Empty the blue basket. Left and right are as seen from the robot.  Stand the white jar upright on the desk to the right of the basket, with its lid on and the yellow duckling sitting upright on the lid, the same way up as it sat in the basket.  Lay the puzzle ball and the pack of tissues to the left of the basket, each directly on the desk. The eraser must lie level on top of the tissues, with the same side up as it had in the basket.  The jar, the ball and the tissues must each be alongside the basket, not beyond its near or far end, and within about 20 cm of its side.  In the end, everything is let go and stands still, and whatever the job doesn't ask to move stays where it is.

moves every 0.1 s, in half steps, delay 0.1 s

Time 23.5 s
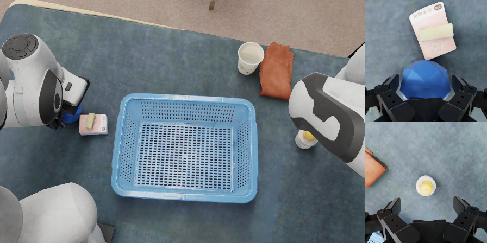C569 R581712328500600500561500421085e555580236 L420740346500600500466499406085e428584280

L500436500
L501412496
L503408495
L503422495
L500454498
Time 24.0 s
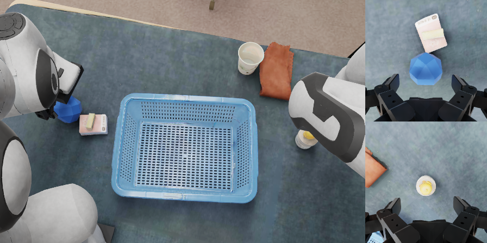C569 R581712328500600500561500421085e555580236 L420720346499600500466499406085e437581263

L500470500
L502490500
hold
hold
hold
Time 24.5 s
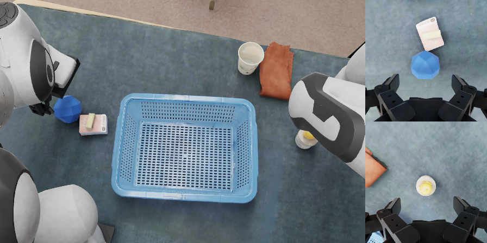C569 R581712328500600500561500421085e555580236 L420716346499600499466499406085e439581257

hold
hold
hold
hold
hold
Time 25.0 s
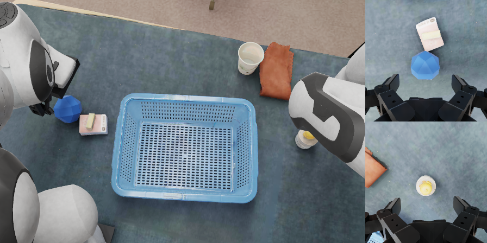C569 R581712328500600500561500421085e555580236 L420717346500600499466499406085e439581257

hold
hold
hold
hold
hold
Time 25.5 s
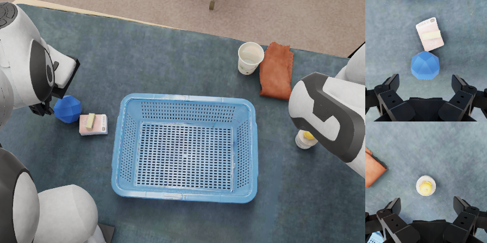C569 R581712328500600500561500421085e555580236 L420717346500600499466499406085e439581257

hold
hold
hold
hold
hold
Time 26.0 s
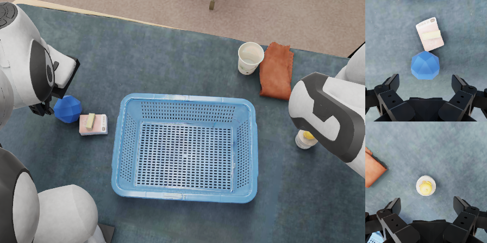C569 R581712328500600500561500421085e555580236 L420717346500600499466499406085e439581257

done
